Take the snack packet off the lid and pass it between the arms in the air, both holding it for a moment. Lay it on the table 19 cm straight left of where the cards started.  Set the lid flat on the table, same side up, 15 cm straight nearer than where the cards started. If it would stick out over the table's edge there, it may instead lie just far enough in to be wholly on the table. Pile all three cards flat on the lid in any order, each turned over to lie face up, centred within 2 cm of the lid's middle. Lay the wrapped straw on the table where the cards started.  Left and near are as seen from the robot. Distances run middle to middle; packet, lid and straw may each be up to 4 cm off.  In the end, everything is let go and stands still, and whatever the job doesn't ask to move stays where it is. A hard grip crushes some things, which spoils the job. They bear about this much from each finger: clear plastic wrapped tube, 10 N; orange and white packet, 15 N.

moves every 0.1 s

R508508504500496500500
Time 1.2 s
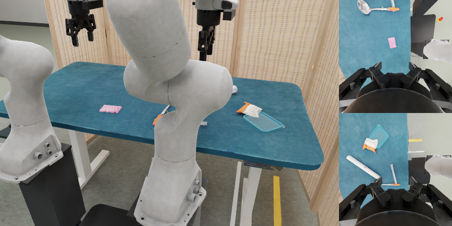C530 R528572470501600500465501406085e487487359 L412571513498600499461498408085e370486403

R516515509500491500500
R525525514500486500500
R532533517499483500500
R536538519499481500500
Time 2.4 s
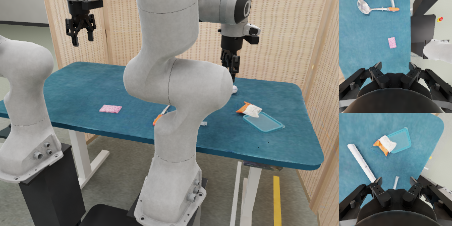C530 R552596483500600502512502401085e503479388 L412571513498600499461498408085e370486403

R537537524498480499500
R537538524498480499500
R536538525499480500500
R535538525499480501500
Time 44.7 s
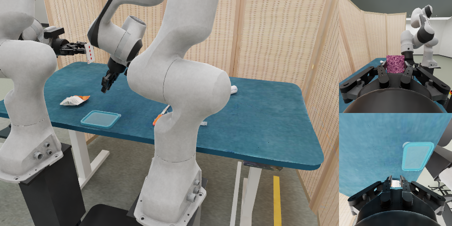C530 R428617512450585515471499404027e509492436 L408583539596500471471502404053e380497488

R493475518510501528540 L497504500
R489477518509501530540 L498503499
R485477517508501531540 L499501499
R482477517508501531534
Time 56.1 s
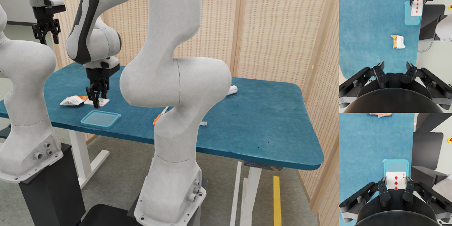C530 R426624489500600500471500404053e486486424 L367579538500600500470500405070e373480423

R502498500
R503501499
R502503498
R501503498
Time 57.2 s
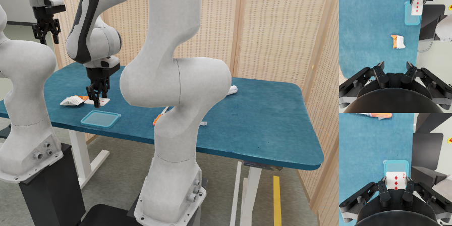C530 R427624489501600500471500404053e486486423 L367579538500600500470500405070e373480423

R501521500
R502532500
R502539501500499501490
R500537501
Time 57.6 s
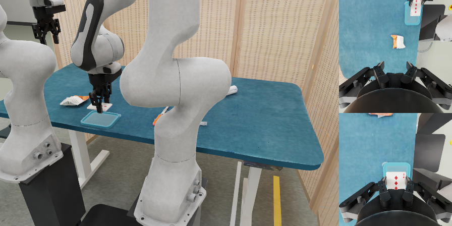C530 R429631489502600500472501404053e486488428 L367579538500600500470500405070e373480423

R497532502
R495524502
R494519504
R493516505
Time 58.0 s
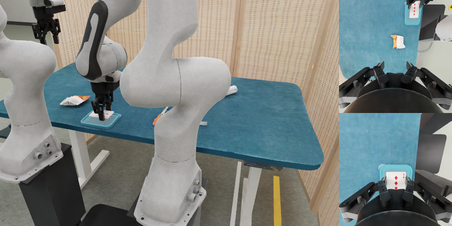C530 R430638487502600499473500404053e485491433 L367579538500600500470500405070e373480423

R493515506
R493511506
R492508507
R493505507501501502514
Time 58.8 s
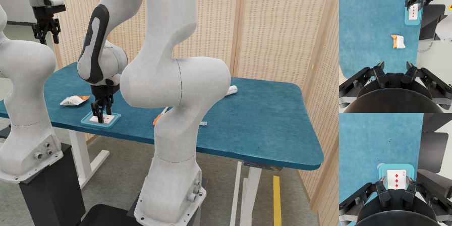C530 R429641488501600500473500404063e484493436 L367579538500600500470500405070e373480423

R496503504
R498502502
hold
hold
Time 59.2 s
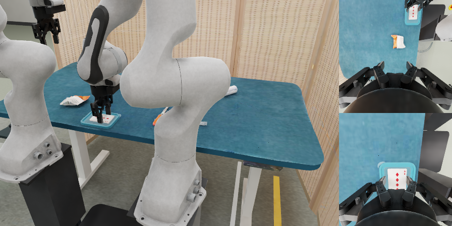C530 R428642489500600500472500404063e484493436 L367579538500600500470500405070e373480423

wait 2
R501494499
R501488499
R501475499
R501462499
R508451497
R516445494
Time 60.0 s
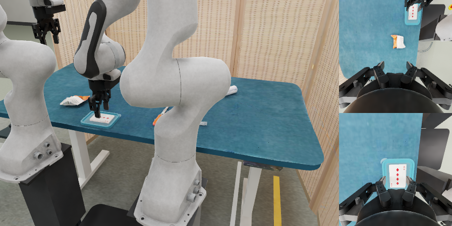C530 R426635491498600501471501404063e485491432 L367579538500600500470500405070e373480423

R532450491499498498469
R544459487498497497469
R555473483498496497472
R560485481498496497481
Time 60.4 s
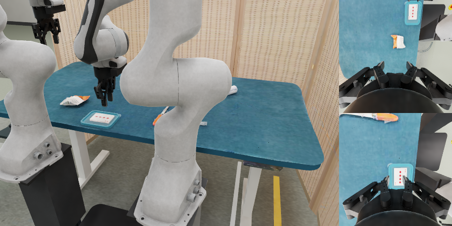C530 R435624492498600502472501404037e488485422 L367579538500600500470500405070e373480423

R561492480498496498490
R560496480498496498500
R558497482498496499500
R557496484499496499500
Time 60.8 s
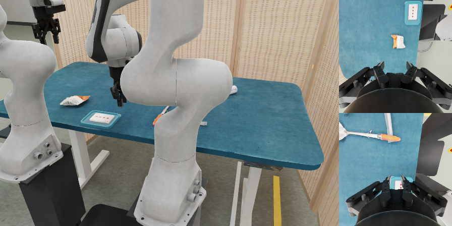C530 R450624490500600500475500403032e491482415 L367579538500600500470500405070e373480423

R557496486500496500500
R557497487501496500500
R556497487501496500500
R556498486501496500500
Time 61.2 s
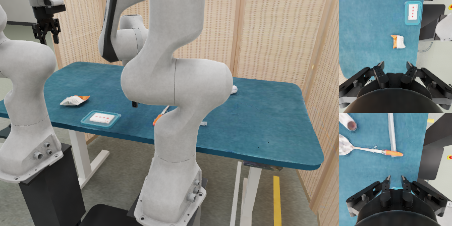C530 R465624488500600499477499403032e493481410 L367579538500600500470500405070e373480423

R555498486501496500500
R555498486501496500500
R554498486501497500500
R554498486500497500500
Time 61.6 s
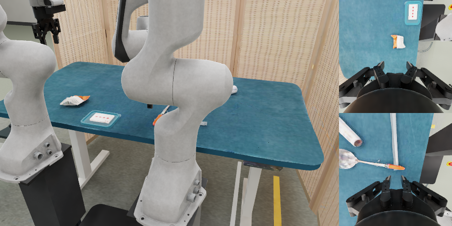C530 R480625487500600500480500402032e495480407 L367579538500600500470500405070e373480423

R553498486500497500500
R551498486501496500500
R538498487501497501500
R533498487501497501500e505498486
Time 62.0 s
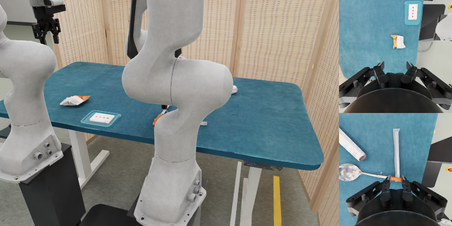C530 R494625486500600500481500402032e497480406 L367579538500600500470500405070e373480423

R528498488
R526498488
R522498489500497500500
R518498489500496500500
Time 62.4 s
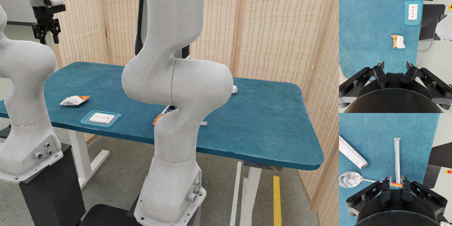C530 R501625485499600500481500402032e498479405 L367579538500600500470500405070e373480423

R515497489500496499500
R513498489500496499500
R513498489500497499500
R514498489
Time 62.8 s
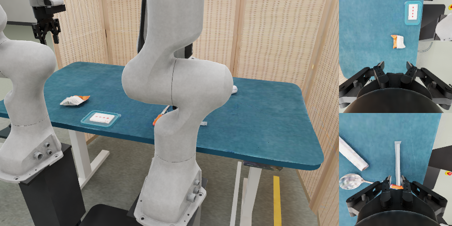C530 R504625485500600500483500402032e499479405 L367579538500600500470500405070e373480423

R515498489
R514498489
R512498489
R509498490501497500500
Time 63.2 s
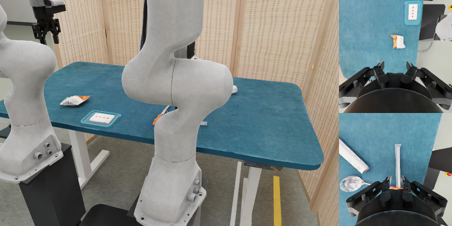C530 R506625485500600500483500402032e499479405 L367579538500600500470500405070e373480423

R507497490501497500500
R505497490
R505497490
R504497490
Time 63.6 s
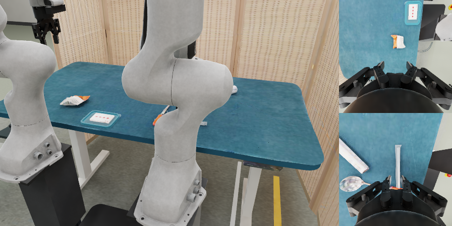C530 R507625484500600500484500401032e499479405 L367579538500600500470500405070e373480423

R504497491
R502498494
R500498497
R498499499
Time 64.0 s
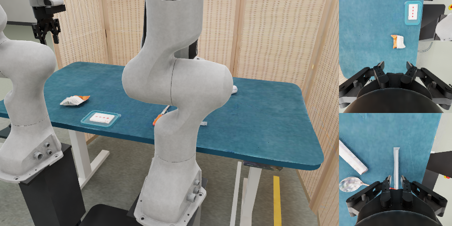C530 R508624482500600500485501401032e499479402 L367579538500600500470500405070e373480423

R497500501
R497501501
R498502501
R500502501
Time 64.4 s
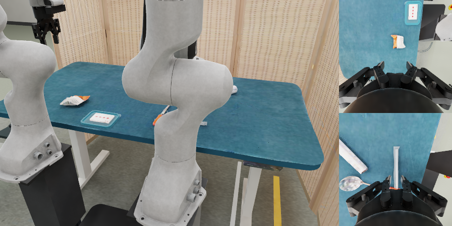C530 R507624482500600501485501401032e499479402 L367579538500600500470500405070e373480423

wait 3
R499502501
R499502501
R500514500
R500527499
R500535498
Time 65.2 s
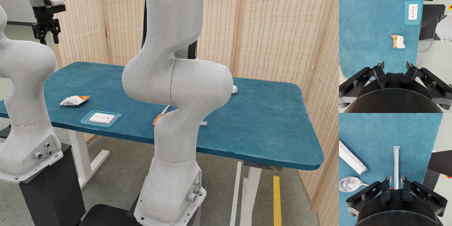C530 R508627482500600501485501401032e500480405 L367579538500600500470500405070e373480423

R501539496
R501534498
R501528499
R501522501
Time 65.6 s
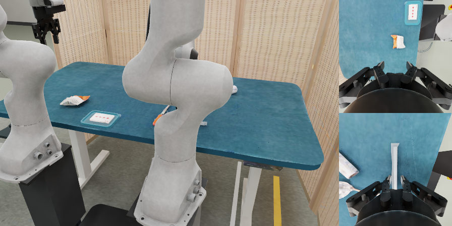C530 R507637481499600501486500401032e503482416 L367579538500600500470500405070e373480423

R501519503
R502512504
R503507505
R503503505
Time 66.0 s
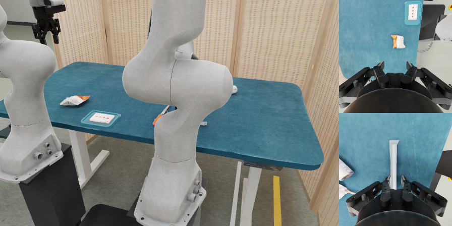C530 R507641480499600500486500401032e504483420 L367579538500600500470500405070e373480423

R503501505
R503501505500501499479
R503501504499500499479
R501501502499500499482
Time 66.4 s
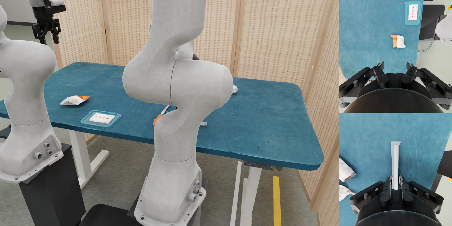C530 R508641482500600501486501401016e504484421 L367579538500600500470500405070e373480423

R500501501499500500491
hold
R498500498
R498500498
R498500498
R498500498
R498500498
R498500498
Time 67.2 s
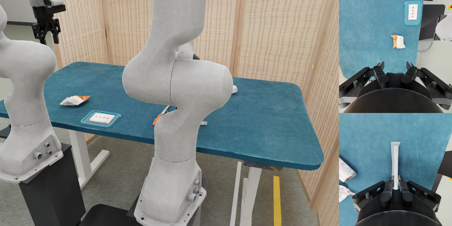C530 R508641482500600501485501401011e505484421 L367579538500600500470500405070e373480423

R499500498
R499500498
R505499497
R510497497
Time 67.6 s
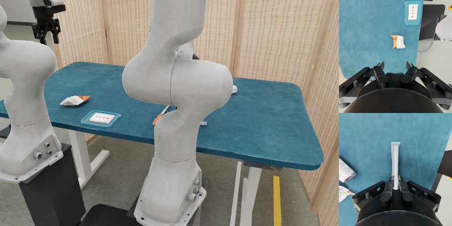C530 R508641482500600500485500401011e505484421 L367579538500600500470500405070e373480423

R517497496
R523497495
R528493495
R529489495
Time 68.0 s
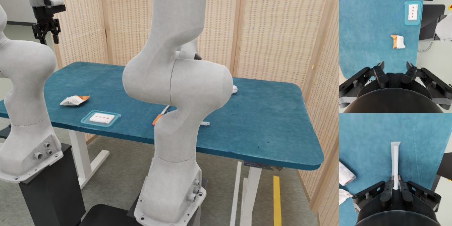C530 R511641481499600499486499401011e505484421 L367579538500600500470500405070e373480423

R524480496
R518470498
R512472500
R508477501503499498500
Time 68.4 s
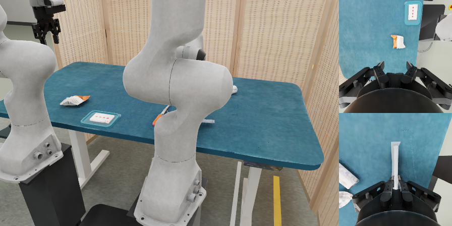C530 R515636480499600498485498401011e505482417 L367579538500600500470500405070e373480423

R507484500503499498500
R505490498
R505493496
R505493496
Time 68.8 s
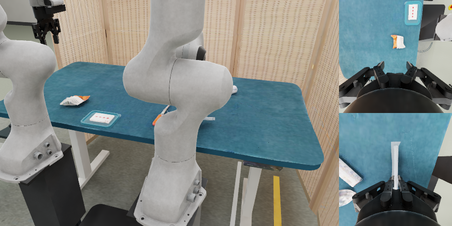C530 R516635481499600499485499401011e504482414 L367579538500600500470500405070e373480423

R505494496
R504494497
R503496499
R501498500
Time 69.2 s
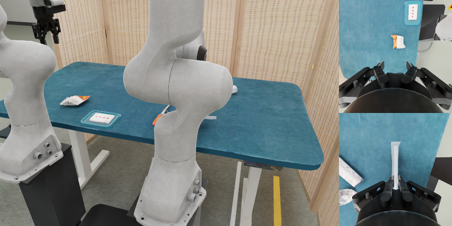C530 R517633480500600500486500401011e503481412 L367579538500600500470500405070e373480423

hold
hold
R500502501
R500502501
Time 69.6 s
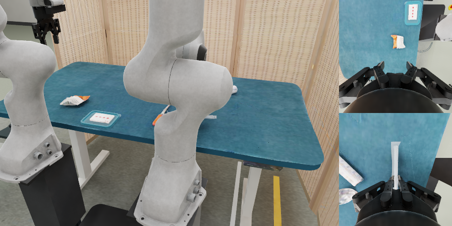C530 R517633480500600500487500401011e503481410 L367579538500600500470500405070e373480423

R500502501
R500502501
R500502501
R500502501
R500502501
R489484505
R477466509
R465461513500502500500
R455461517
R452467516501503501500
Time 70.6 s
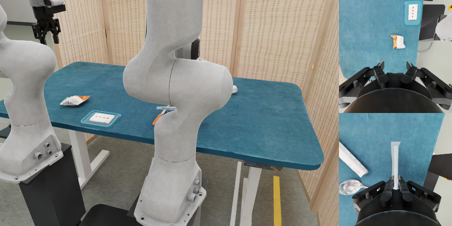C530 R509625484502600500486501401011e499479405 L367579538500600500470500405070e373480423

R450478515500503502500
R449487515499504502500
R450493515499504502500
R449496517499504502500
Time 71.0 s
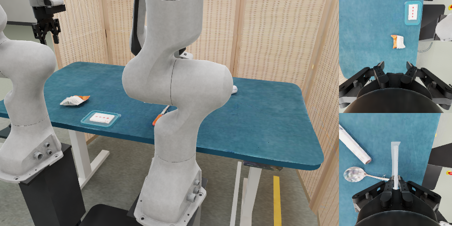C530 R496621488502600502484502401011e496479403 L367579538500600500470500405070e373480423

R447498518498504502500
R448500518498504502500
R448500519498504502500
R449501520498503502500
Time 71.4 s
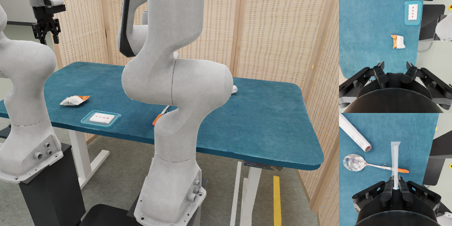C530 R482621493501600502480502402011e495480407 L367579538500600500470500405070e373480423

R450501520498503501500
R450501520498503501500
R449501520498503501500
R449501519498503501500
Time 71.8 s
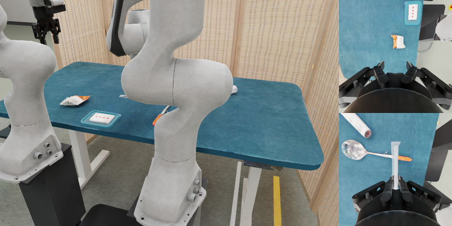C530 R469621498500600502478502403011e494481413 L367579538500600500470500405070e373480423

R449501519497503501500
R448501519497503501500
R449501520497503500500
R449502520498503500500
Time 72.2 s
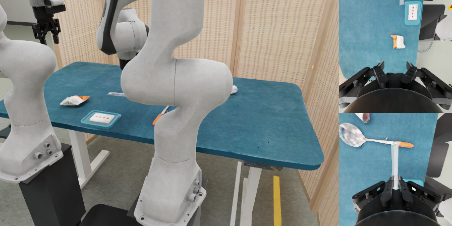C530 R455620503500600502475502403011e493484420 L367579538500600500470500405070e373480423

R448502520498503500500
R449503519498503500500
R450510519498503500500
R451516518498503500500
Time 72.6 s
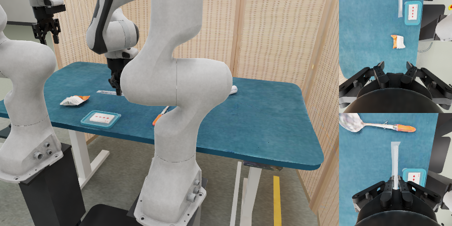C530 R442621508500600502473502404011e491487428 L367579538500600500470500405070e373480423

R455521517497503500500
R465532514497502500500
R475541513
R483544511
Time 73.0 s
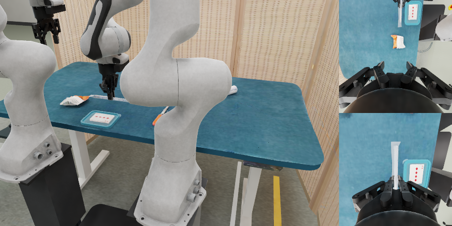C530 R433629510500600500471500404011e488493437 L367579538500600500470500405070e373480423

R487539510
R489531509
R490523508
R491518508
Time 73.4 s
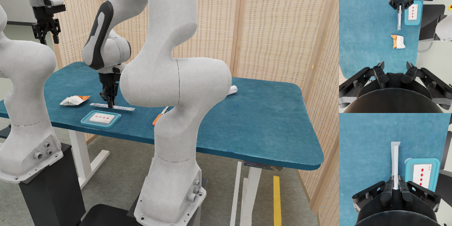C530 R432639511500600498471498404011e487498444 L367579538500600500470500405070e373480423

R492511507
R492506506
R492502506502500500513
R493501506502500500513
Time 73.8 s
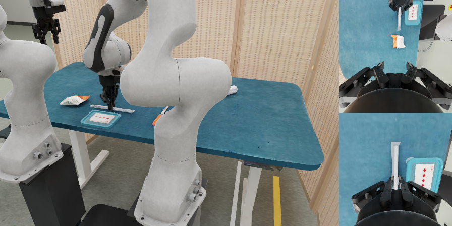C530 R432641511500600498471498404018e486500445 L367579538500600500470500405070e373480423

R493501505502500500510
R494501504
R496501503
R498501502
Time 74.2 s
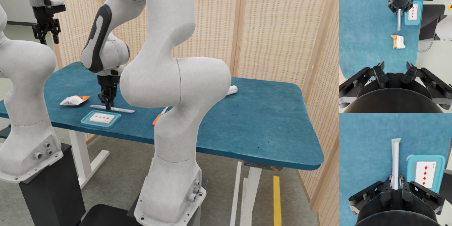C530 R430641512500600500471500404024e485500446 L367579538500600500470500405070e373480423

hold
hold
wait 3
R500494499
R500488499
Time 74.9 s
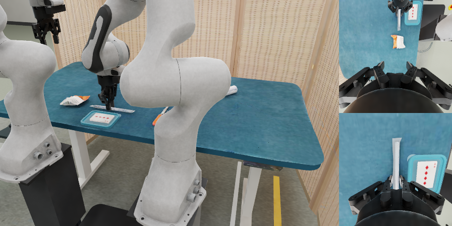C530 R430641513500600500471500404024e484500446 L367579538500600500470500405070e373480423

R500478499
R501469498
R502453496
R503440493
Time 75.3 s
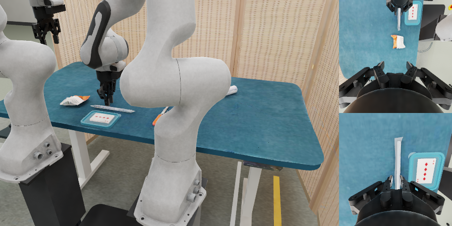C530 R429635515499600502470502405024e485498443 L367579538500600500470500405070e373480423

R505430490
R507426489497499499500
R508433488497499499500
R508443487497498499500
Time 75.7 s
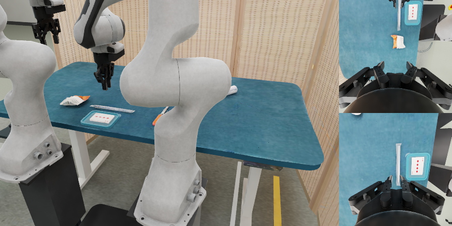C530 R428616516500600503469503405024e487491433 L367579538500600500470500405070e373480423

R507463486496498499500
R506480486496498500500
R505492487495498500500
R505498487495498500500
